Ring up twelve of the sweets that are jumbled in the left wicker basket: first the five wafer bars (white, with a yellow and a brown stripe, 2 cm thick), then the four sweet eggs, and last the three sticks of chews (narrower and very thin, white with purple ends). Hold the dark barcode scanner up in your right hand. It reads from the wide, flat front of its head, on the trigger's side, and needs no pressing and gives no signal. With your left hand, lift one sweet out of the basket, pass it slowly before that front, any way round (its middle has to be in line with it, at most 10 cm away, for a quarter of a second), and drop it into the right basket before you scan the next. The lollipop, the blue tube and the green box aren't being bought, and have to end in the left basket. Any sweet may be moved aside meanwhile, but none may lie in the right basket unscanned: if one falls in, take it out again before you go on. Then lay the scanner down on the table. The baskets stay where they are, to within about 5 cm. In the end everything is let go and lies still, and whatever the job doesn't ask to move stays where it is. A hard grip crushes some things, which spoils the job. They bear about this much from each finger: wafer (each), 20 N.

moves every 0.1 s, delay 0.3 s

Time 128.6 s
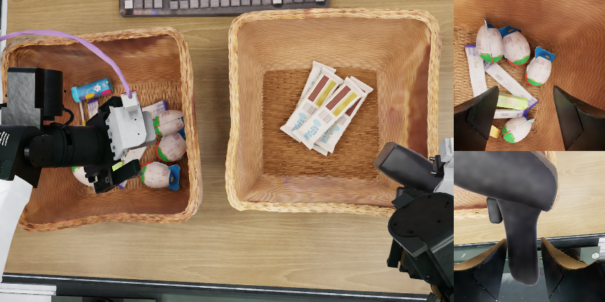C584 R545659230504592539600500490040 L443684256561579503525485404065

L506496487495503495500
L506496487495502495500
L505496488495502495500
L503497491496501497500
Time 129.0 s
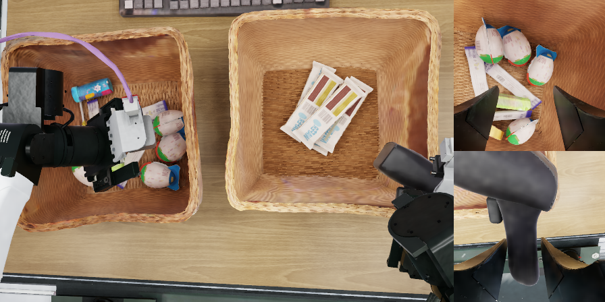C584 R545659230504592539600500490040 L443685256562579503523485404065

L502498494497500498500
L501499497
hold
hold
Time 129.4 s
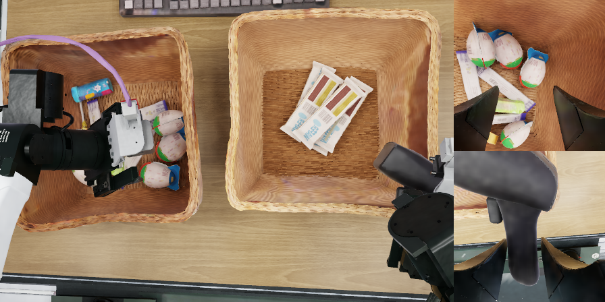C584 R545659230504592539600500490040 L444684253565576499521481404065

hold
hold
hold
hold
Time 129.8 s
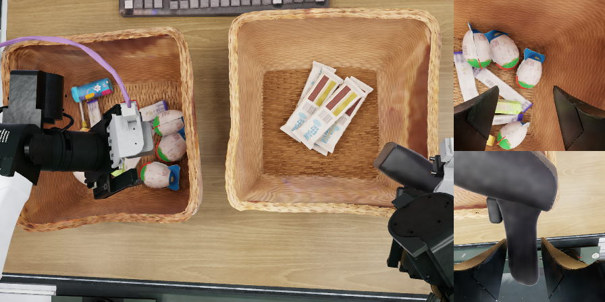C584 R545659230504592539600500490040 L444684252565576498520479404065

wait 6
L500511498501503500500
L500522494500505500500
L501540489500508500500
L503552488500511500500
L504548492502510500500
L505538498504508500500
L504520503506506500500
L503509505506505500500
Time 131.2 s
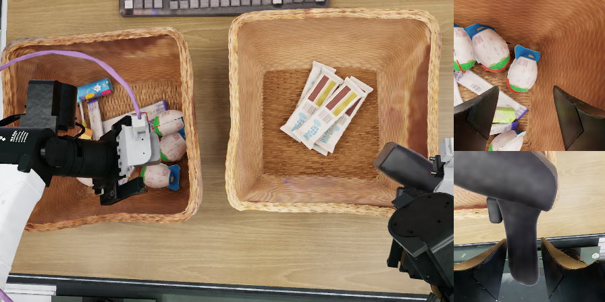C584 R545659230504592539600500490040 L444697247565576490516474405065

L503504504504504500500
L503504501503504500500
L503503499502504500500
L503503499501503500500
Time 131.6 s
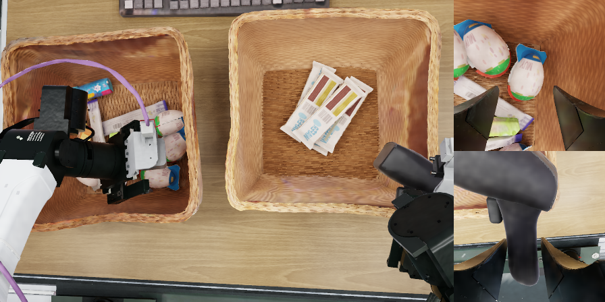C584 R545659230504592539600500490040 L444701248565576492514478403065

L503503498
L502503498
L501502498
hold
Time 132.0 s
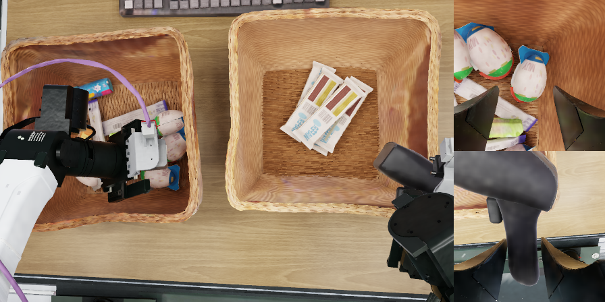C584 R545659230504592539600500490040 L445701249565576492511480403065

hold
hold
hold
L500503499
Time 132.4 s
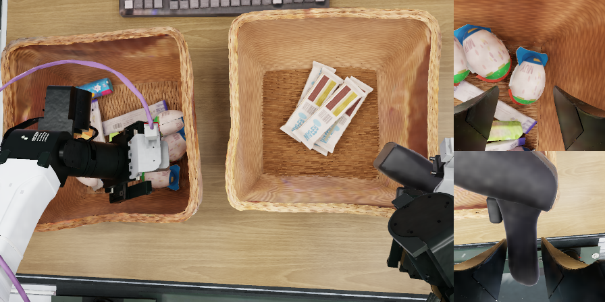C584 R545659230504592539600500490040 L445702248565576491511480403065

L501506499
L501506499
L502507499
L501507500501500500500
L501507500
L501507500
L502508501
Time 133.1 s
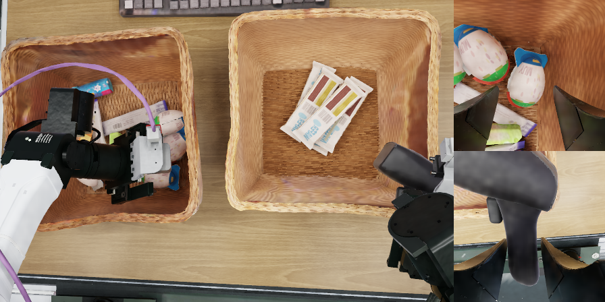C584 R545659230504592539600500490040 L446704247565576491510480403065

L502507500
L502508500500500500500
L502508500
L501507501
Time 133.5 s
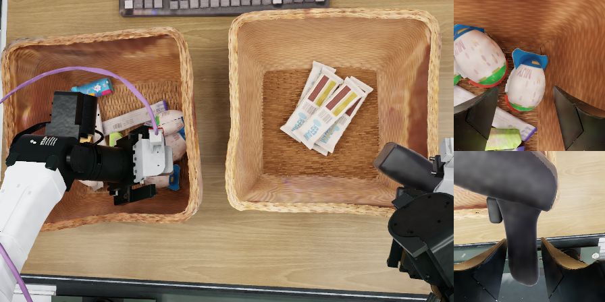C584 R545659230504592539600500490040 L446707247565576491509480402065

L501508500
L501508501
L502507500
L502504501
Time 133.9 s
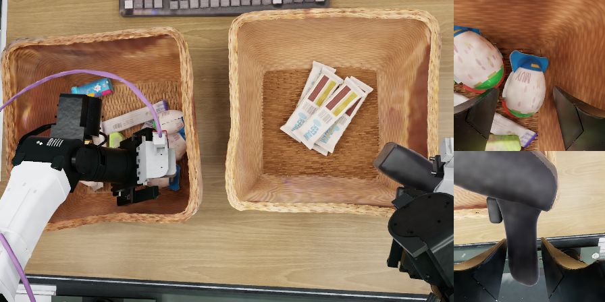C584 R545659230504592539600500490040 L446709246564576490509480402065

L501503500
L501503500499500499494
L502503499499500499494
L502502499499500499488
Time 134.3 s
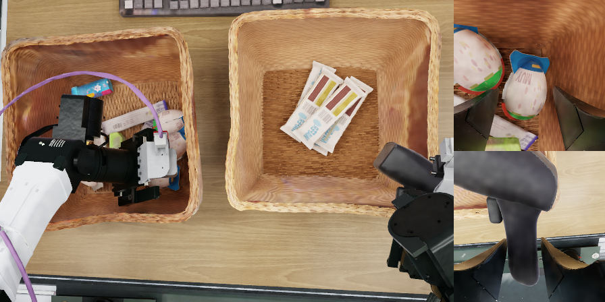C584 R545659230504592539600500490040 L446710246564576491509480402065

L501501499500500499488
L501501498499500499488
L501500498499500499488
L501500498498500499488
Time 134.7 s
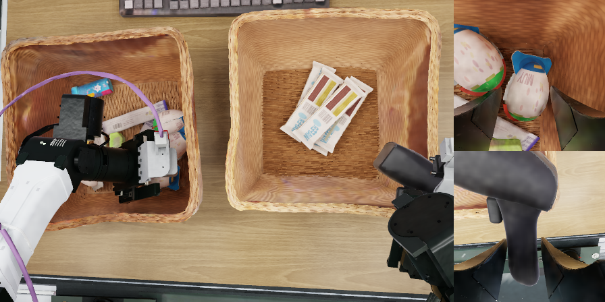C584 R545659230504592539600500490040 L446710247565576492509481402052

L501499498498500500488
L500499498499500500494
L500499498499500500494
L500499498499500500494
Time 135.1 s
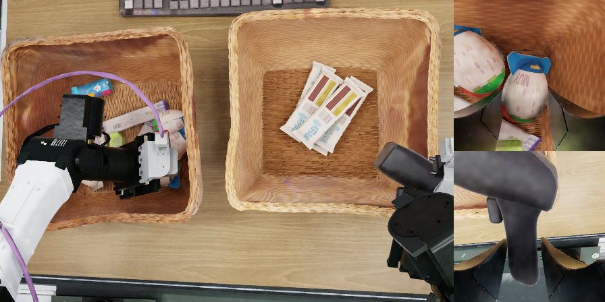C584 R545659230504592539600500490040 L447710247565576492509482402046

L500500498499500500504
L500499498
L500499498
L500499498
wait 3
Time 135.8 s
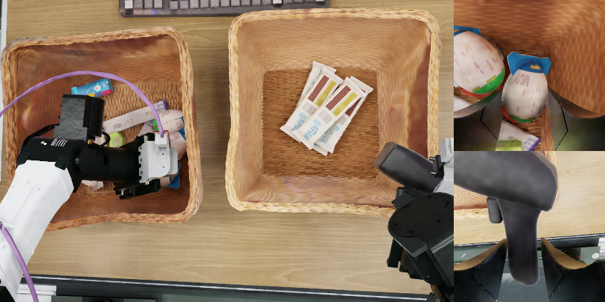C584 R545659230504592539600500490040 L447710247565576491509481402046

hold
hold
hold
L500500503
